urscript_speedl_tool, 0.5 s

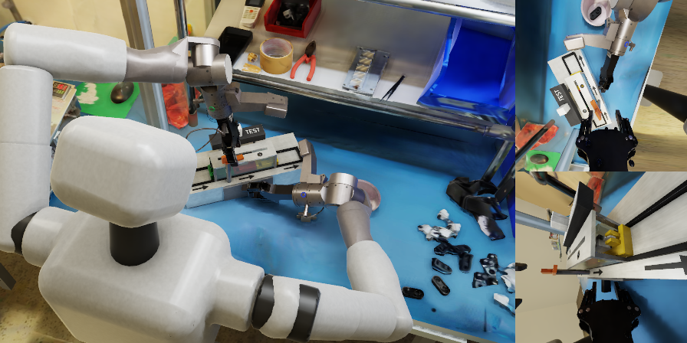R -16 1065 786, -84 43 33, 49 86 15, 41. L -53 908 787, 17 99 -2, -8 0 -100, 53. Camera 1108, 0 78 63, 100 0 0

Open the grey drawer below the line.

speedl(in_tool([0.001, -0.001, 0.002, 0.00, 0.00, 0.00]), a=5) # right
rq_move(111) # right
speedl(in_tool([0.002, 0.030, 0.000, -0.02, -0.04, 0.09]), a=5) # left
rq_move(51) # left
